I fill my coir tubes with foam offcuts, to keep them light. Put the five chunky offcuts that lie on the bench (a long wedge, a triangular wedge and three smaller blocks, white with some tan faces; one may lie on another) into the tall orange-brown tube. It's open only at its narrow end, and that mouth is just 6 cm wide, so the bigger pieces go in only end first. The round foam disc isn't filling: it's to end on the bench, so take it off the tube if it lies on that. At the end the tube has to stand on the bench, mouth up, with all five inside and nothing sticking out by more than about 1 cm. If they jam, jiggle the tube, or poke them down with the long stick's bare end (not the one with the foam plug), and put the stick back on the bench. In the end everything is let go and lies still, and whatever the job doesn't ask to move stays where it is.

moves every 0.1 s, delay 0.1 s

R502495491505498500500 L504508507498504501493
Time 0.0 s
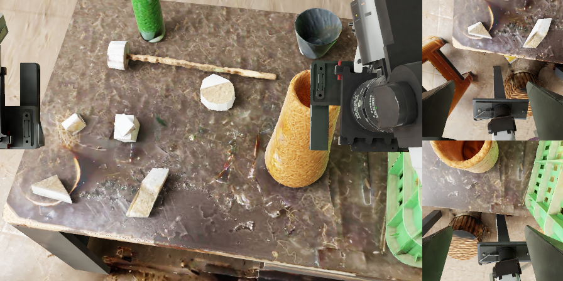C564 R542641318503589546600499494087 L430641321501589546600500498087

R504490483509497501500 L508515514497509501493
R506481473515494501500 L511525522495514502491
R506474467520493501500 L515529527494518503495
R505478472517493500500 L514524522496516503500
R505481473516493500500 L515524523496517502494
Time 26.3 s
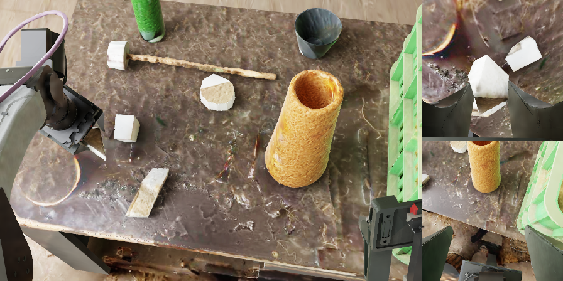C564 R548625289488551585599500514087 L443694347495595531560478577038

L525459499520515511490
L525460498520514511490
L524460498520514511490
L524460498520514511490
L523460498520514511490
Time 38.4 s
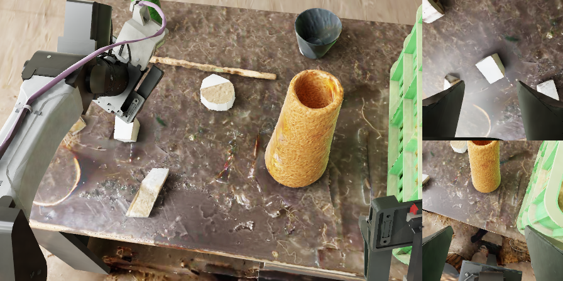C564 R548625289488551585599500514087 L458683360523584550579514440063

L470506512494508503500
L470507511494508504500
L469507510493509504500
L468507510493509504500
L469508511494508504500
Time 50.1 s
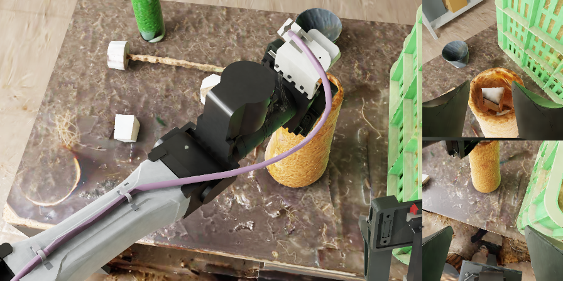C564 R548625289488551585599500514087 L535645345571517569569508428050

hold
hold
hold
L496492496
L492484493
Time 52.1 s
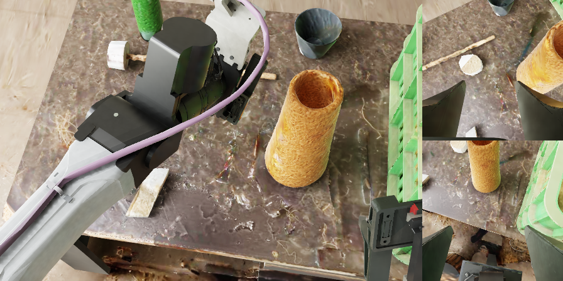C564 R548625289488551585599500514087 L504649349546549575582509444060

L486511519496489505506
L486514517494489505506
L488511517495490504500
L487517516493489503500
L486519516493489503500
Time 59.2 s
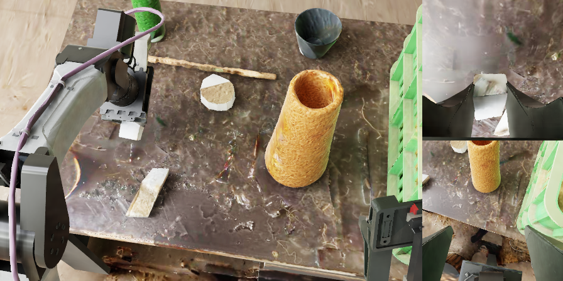C564 R548625289488551585599500514087 L461698358510592538599496485032

L543445481521508487490
L542445480522509488490
L542444479522509488490
L541444479522509487490
L540446478522509487490
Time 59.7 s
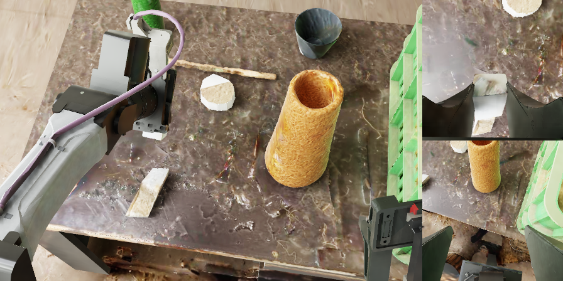C564 R548625289488551585599500514087 L475682352525576561596490472032

L538448476521509487490
L537448475521509488490
L536448475521508488490
L535448475521508488490
L532450475521508488490
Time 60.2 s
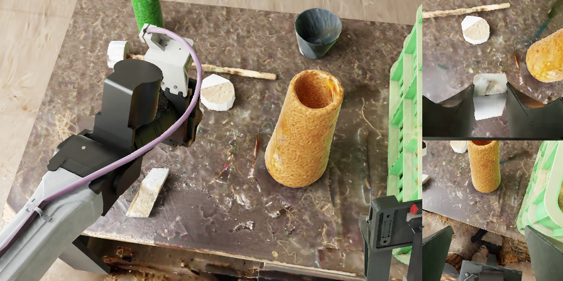C564 R548625289488551585599500514087 L490666344543551575590487458032

L530450475521507488490
L529451473521507489490
L528451472520507489490
L526451473520507489490
L525451473521507489490
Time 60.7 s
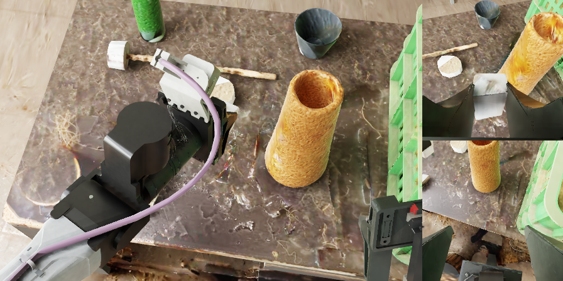C564 R548625289488551585599500514087 L503651336556521580583488445032

L521456475519506491490
L518462477516505493490
L510472484511503495490
L504479489507502497490
L500483492505501498490
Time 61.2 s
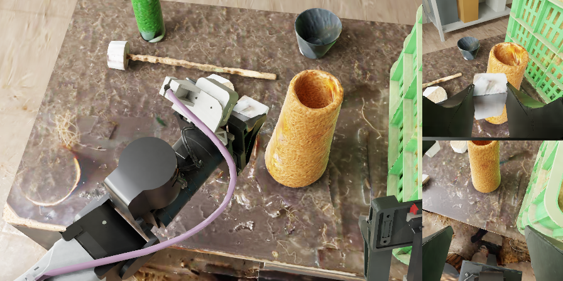C564 R548625289488551585599500514087 L511641330563500578578491438032

L500482491505501498490
L500482491505501498490
L501482491505502497490
L500484493504501498490
L501491496
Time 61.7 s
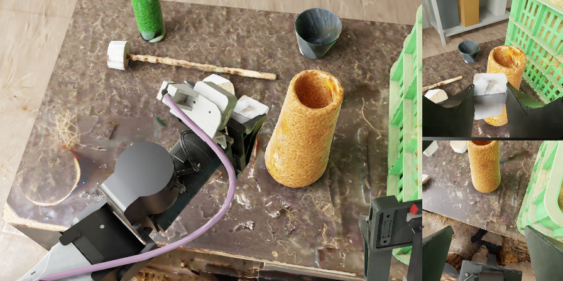C564 R548625289488551585599500514087 L511638329563497578578492437032

L501496498
L501498500
L500497500
L501498500
L501497500
L500497500
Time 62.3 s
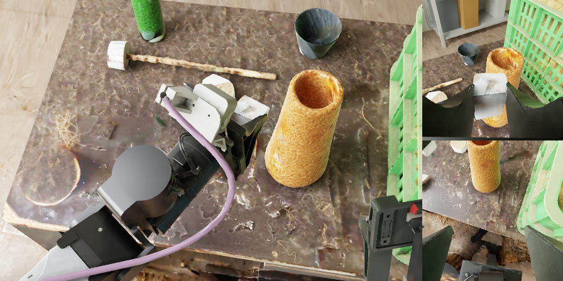C564 R548625289488551585599500514087 L511637328563496578577493437032

L500497501
L500496501
L500496501
L500496501
L500496501
L500497500
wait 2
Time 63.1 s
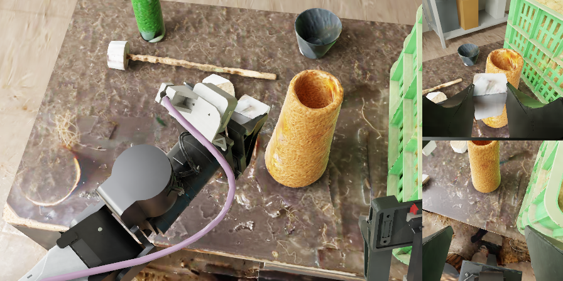C564 R548625289488551585599500514087 L511636328563496578577493437032

hold
L511498508500502500490
L522497515501504501490
L533500521501505502490
L537505523501506504490
L529505517501506503490
L529503517502506502490
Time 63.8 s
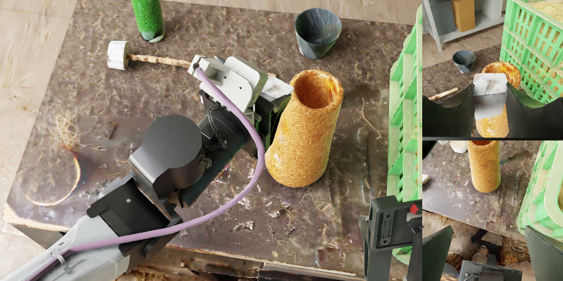C564 R548625289488551585599500514087 L521635335566497575575494434032

L533503519502506501490
L529505517502506502490
L527511515501505502490
L526510514501505502490
L520507512501504501490
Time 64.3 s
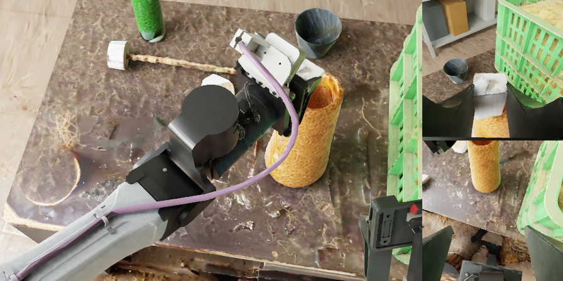C564 R548625289488551585599500514087 L531635342570496572572497430032

L515510509500504501490
L512510506500503500490
L511512505
L508515504
L505516503
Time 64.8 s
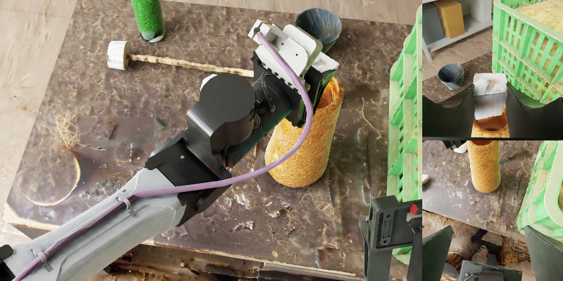C564 R548625289488551585599500514087 L536637345571496570570497428032

L504518502
L503522501
L503528501498502503490
L502531500497502504490
L501536498496502504490
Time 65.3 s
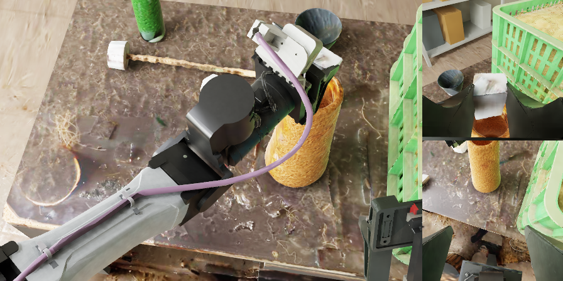C564 R548625289488551585599500514087 L537635345572491569569497428032

L500537498495501504490
L499537497495501504490
L499534497495501503490
L499530498496501503490
L500526499496501503490
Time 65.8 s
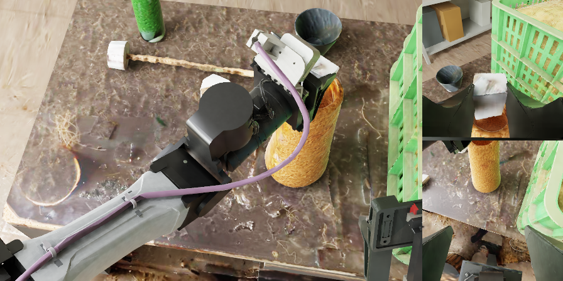C564 R548625289488551585599500514087 L536639345572493569569497428032

L500525499496501503490
L500524499496501503490
L500524499496501502490
L501521499497501502490
L501515499497501502490
